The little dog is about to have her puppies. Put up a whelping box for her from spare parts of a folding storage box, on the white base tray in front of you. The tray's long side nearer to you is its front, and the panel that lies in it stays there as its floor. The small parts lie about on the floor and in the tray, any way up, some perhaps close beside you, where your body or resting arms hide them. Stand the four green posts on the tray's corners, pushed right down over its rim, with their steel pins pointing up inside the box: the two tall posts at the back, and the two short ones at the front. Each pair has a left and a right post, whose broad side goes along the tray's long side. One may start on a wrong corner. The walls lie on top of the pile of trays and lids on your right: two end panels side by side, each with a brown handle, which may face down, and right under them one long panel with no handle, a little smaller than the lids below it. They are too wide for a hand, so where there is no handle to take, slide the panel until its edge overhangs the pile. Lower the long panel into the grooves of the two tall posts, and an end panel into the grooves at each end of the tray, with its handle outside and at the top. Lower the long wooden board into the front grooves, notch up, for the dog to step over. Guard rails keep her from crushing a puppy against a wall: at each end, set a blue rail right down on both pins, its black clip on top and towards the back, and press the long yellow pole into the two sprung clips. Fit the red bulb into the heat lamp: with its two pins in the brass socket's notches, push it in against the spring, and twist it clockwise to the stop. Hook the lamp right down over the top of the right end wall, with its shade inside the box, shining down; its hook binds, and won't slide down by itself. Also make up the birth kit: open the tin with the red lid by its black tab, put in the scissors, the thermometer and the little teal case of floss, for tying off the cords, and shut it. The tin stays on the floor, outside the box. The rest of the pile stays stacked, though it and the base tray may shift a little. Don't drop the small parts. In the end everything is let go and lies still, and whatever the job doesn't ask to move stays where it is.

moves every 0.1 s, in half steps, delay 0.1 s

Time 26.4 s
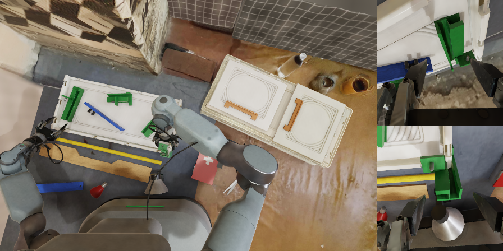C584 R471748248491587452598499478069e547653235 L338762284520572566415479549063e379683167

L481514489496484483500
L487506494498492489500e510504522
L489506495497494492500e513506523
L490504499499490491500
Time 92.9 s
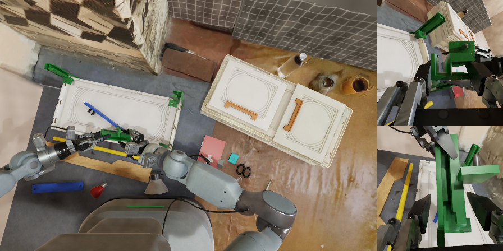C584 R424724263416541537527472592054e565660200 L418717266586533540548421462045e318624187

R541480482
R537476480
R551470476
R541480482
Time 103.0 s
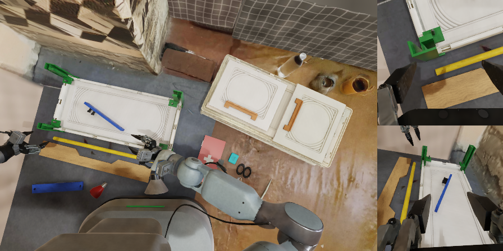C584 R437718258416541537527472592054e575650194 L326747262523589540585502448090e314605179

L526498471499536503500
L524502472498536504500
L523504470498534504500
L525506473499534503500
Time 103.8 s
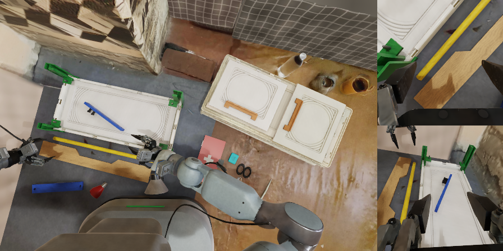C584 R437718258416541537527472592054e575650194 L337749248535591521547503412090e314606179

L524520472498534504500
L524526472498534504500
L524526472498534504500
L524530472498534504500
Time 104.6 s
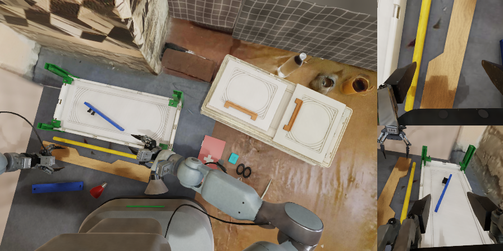C584 R437718258416541537527472592054e575650194 L348761236536593500497501400090e316615183

L508520487498516501500
L504516492499512503500
L504512492499510503500
L504510492498510501500
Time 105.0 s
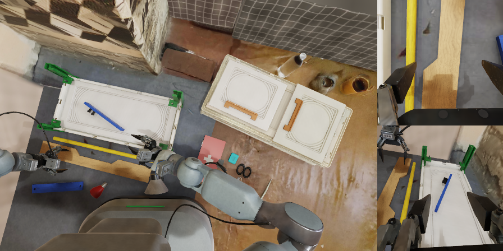C584 R437718258416541537527472592054e575650194 L351765233534594495485500401090e317619185

L504510492498510501500
L501512494499508503500
L501512494501508502500
L501508497
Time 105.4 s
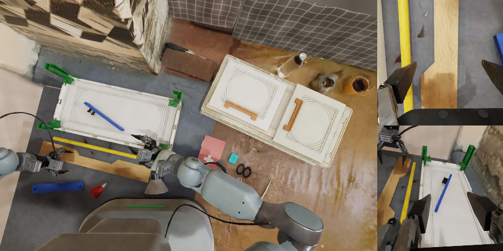C584 R437718258416541537527472592054e575650194 L352767231533594492479499402090e317621185

hold
L494502499
L494502499
hold
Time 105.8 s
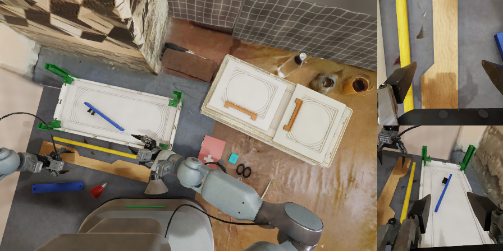C584 R437718258416541537527472592054e575650194 L352767231533594492477500403090e317621186

hold
hold
L511526498
L521548496
L522544493
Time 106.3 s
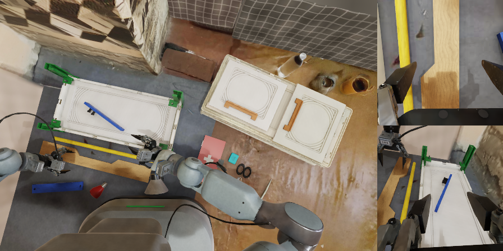C584 R437718258416541537527472592054e575650194 L354771231533594492477500403090e318624186

L509536496497500499500
L504532499
L508530497
L506522498
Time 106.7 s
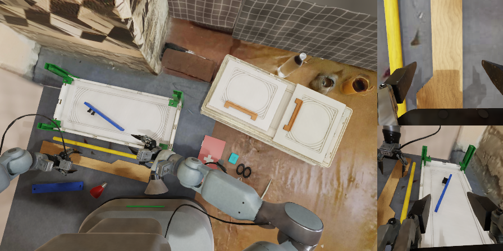C584 R437718258416541537527472592054e575650194 L357778230534594491477499403090e320630189

L503514498
L502512499
L502512499
L503514498
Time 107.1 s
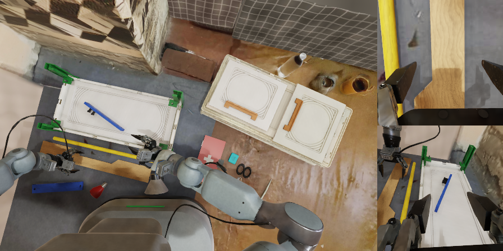C584 R437718258416541537527472592054e575650194 L358781230534594491477499403090e322633189

L502514499
L503514498
L503510501
L500504500500500500460
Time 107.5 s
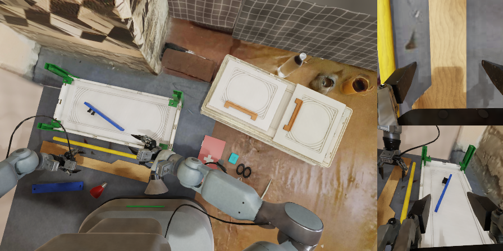C584 R437718258416541537527472592054e575650194 L359784230534594491477499403090e323635190

L497502499502500499460
L500500500500500500460
L496500498498500501460
L498500501500500500460
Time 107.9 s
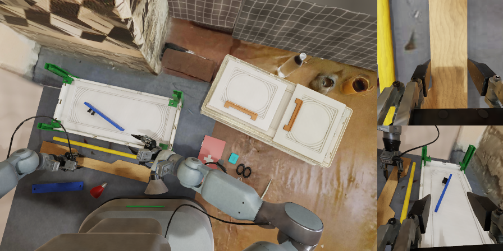C584 R437718258416541537527472592054e575650194 L359784230534594491477499403050e323635190

L500500500500500500460
L500500500500500500460
hold
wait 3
R489480509487504506490 L500462500
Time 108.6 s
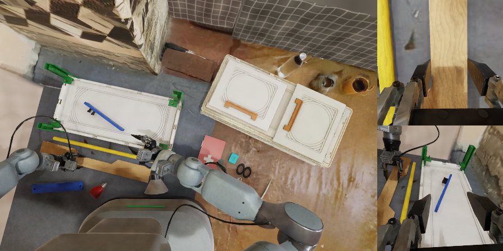C584 R437718258416541537527472592054e575650195 L359784230534594491477499403050e322634190

R478458522475508512490 L500424500
R469448533472510516493 L501414519513502498490
R468454531473510518500 L509424535524504496490
R481476518487504509500 L511456517515502497490
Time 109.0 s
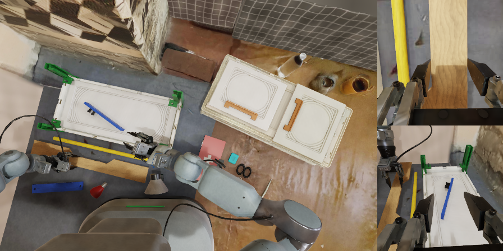C584 R433711261415540535534492594045e574652196 L357772232533594496477504403050e318624186

R483484518486504507500 L507462522519502497490
R477484523475508512500 L504452538531506496490
R472484533472510516500 L495444542535506498490
R473494532471510514500 L505444543537506497490
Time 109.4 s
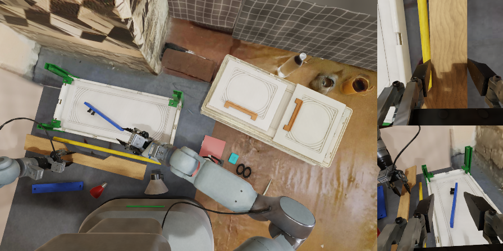C584 R428707265413538532539510592044e570655198 L356762238534593513474523406050e316615182

R476506533473510513500 L512446543535506496490
R475512534473510513500e461538500 L512448540534506497490
R476524533470512513500e457540497 L518452541535508498490
R475530531468512514500 L525454541535510498490
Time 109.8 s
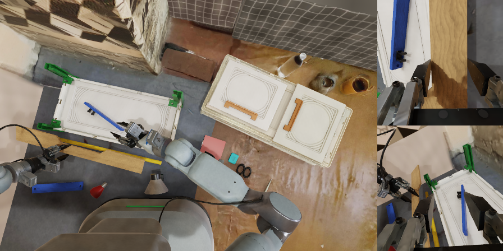C584 R423708271412535531543533584044e564661199 L356752249536586536471547417050e314607179

R476540528471510514500 L536458543534510497490
R475546531471510514500 L541460547534510497490
R489534519483506507500 L528476527519506497490
R499516510 L531476525515506497490
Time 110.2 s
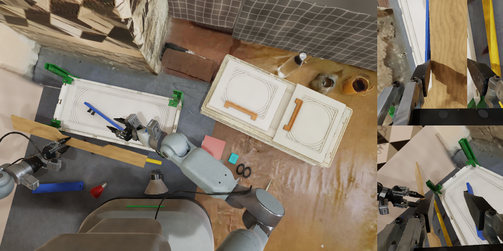C584 R417714276410532530544554572044e556668200 L362743258540575553466566433050e314606179

R502502503 L536464539522510497490
L538462539521510496490
L537460540519510497490
L540454545519512497490
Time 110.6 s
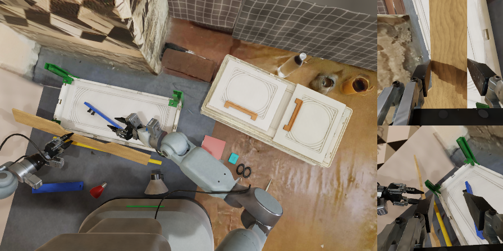C584 R417715277410532530544554571044e555668200 L368738264544567559462574444050e314607179

L546450551518512495490
L549450549514514493490
L553450544510516493490
L552450545510514493490
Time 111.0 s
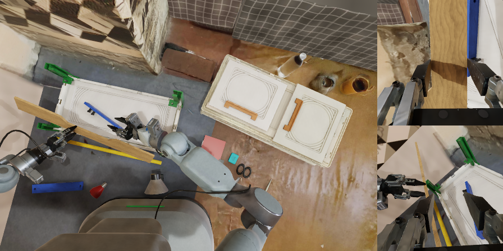C584 R418715277410532530544554572044e555668200 L376729272552560561460580456050e314609180

L560460539504514492490
L570474533499516491490
L570476530499514491490
L543482524501508494490
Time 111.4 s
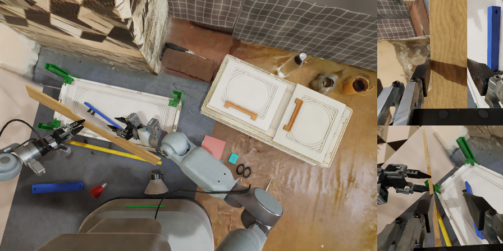C584 R418715277410532530544554572044e555668200 L389724278561557555459582460050e315612182

L533488517499506496490
L537494512497506495490
L538494513498506494490e507528503
L529494512499504496490e506524501
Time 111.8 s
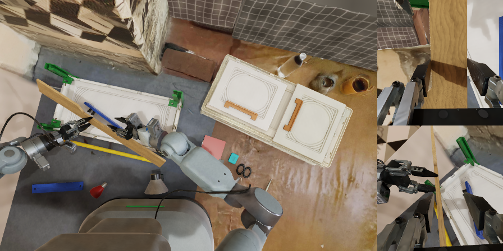C584 R418715277410532530544554572044e555668200 L396723280565556551459583461050e316616184

L521496510498504497490
L519494507
L517492511
L516494509501502497490
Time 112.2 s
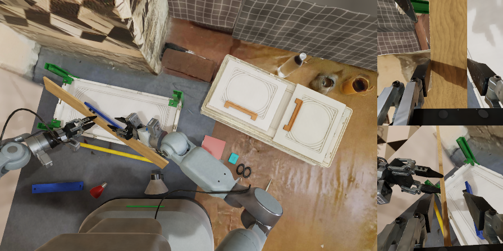C584 R418715277410532530544554572044e555668200 L400723281567556548459582461050e317620185

L522492507499504496490
L518492509498504497490
L510492508
L506492508
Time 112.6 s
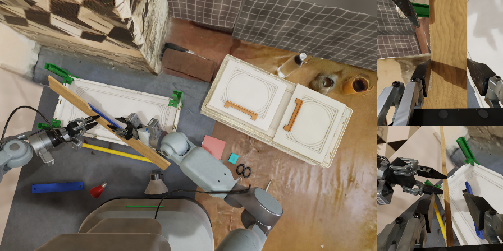C584 R418715277410532530544554572044e555668200 L403723282569556546460582460050e317622186

L502494506
L503494505
L503494505
L503494505
L502494503
L501496502
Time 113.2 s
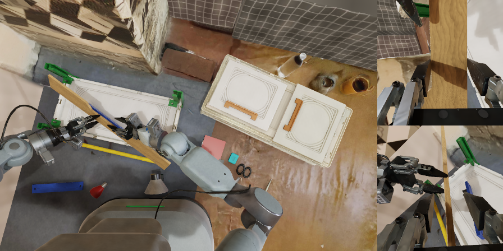C584 R418715277410532530544554572044e554668200 L404723282569556546460583460050e317622186

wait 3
R477508508498502501500
R457512514
R460512512501500502500
R471516510
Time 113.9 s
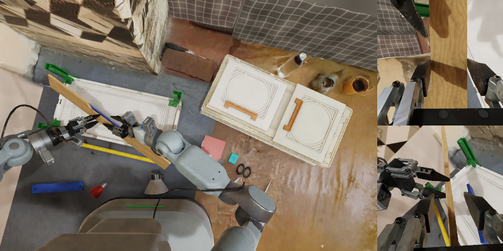C584 R412716279410531531544555571044e550671202 L404722282569555546460583460050e317622186

R475516509
R476510507
R482508505500502500500
R489508502
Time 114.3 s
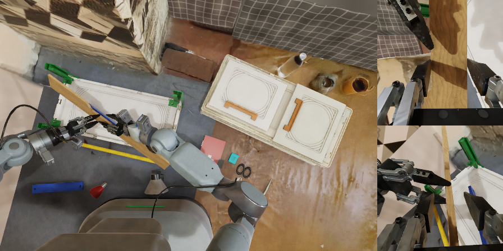C584 R407718281410531531544555571044e545673204 L404722282569555546460583460050e317622186

R490506499
R491508501
R487508502
R486508504
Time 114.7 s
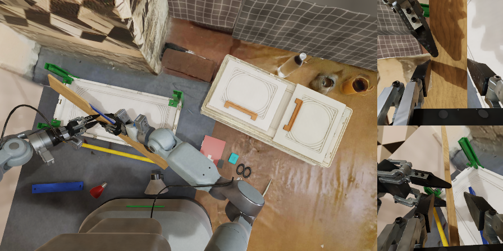C584 R405719282410531532544555571044e543674205 L404722282569555546460583460050e317622186

R488508503
R494506502500500500460
R499504498500500500460
R499502498500500500468
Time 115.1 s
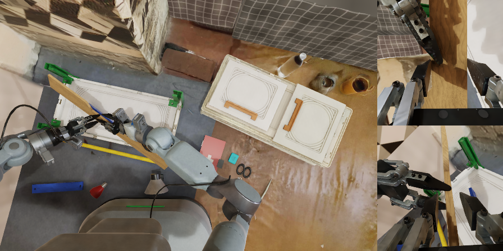C584 R403720282410531532544555571022e541674206 L404722282569555546460583460050e317622186

R498500497500500500488
R499502498500500500492
R499502498500500500492
R501502497500500500492
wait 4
L500500500500498500524
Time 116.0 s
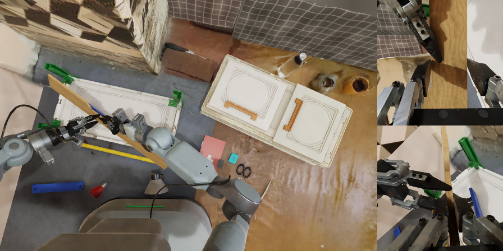C584 R403719282410531532544555571009e541674206 L404722282569555546460583460050e317622186

L500500500500498500524
L500502500500500500521
R501496504 L496506498501500502506
R499494506 L496506498
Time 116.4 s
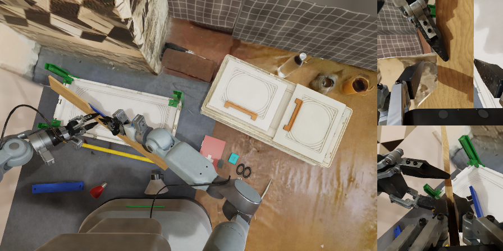C584 R403720281410531531544555571009e541674206 L404721283569555547461583461072e317622186

R501496504 L498506497
R501496504 L499504498
R499496503 L478486486
R499496503 L458468470
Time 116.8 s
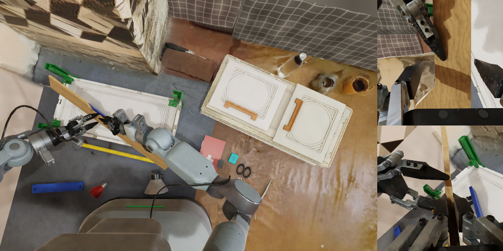C584 R403720282410531531544555571009e541674206 L403721282569555547461583461073e317621185

L459468472
L466472467501502502529
L460468462502504503529
L459474465502504503520
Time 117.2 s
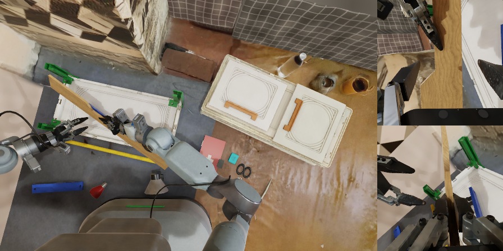C584 R403720282410531531544555571009e541674206 L394715276569555547459583462089e315610181

R487510487507494496492 L463480460507506507506
R474520476515488490492 L459484450512510514500
R468524466516486487492 L454486446513510516500
R471526467516486487492 L457484447512510514500
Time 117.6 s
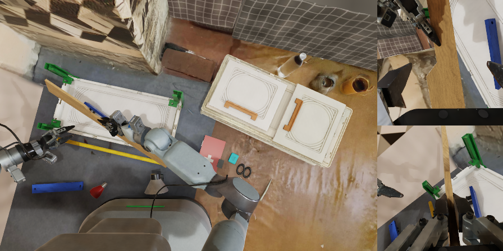C584 R400722279410533529542548577009e540674208 L385711268567557547451582470101e314598177

R470526470517486486492 L456486445512510514500
R470528470518486488492 L456484448512510514500
R470526470517486489492 L456486445512510514500
R473528470516486487492 L454486446513510516500
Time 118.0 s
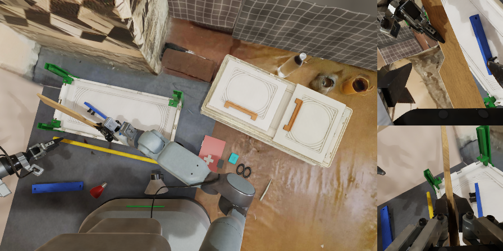C584 R394727273411538524538533586009e537674211 L375707257564560548441578482101e315585173

R471526471517486486492 L455488443513510516500
R470526470517486486492 L456484445512512514500
R469528468516486487492 L455486443512512514500
R472528468516486487492 L451486448513510516500
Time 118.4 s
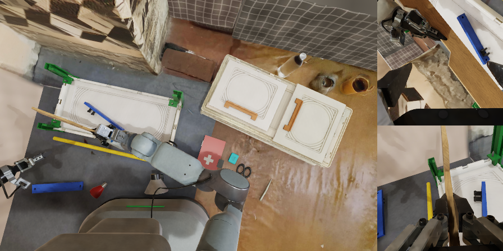C584 R388732268412543520531519593009e533674215 L365704247561562549431572495101e317575172

R473528470517488486492 L449488445511510517500
R473528470517488486492 L450486447513510516500e516458509
R472526468517486486492 L450486447513510516500e512464511
R483516482510492493492 L449488442511510517500
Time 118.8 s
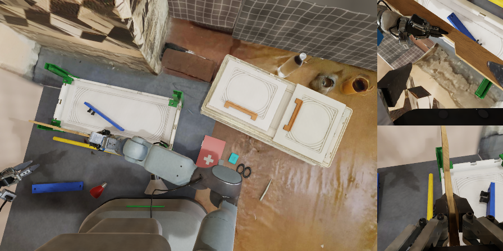C584 R383737262415549518523504597009e529674218 L356700236558563551423564508101e320567172

R494506494 L449486445513510516500
R501506502 L454488449512508514500
R500504500 L469494468506506508500
L475494473504506507500
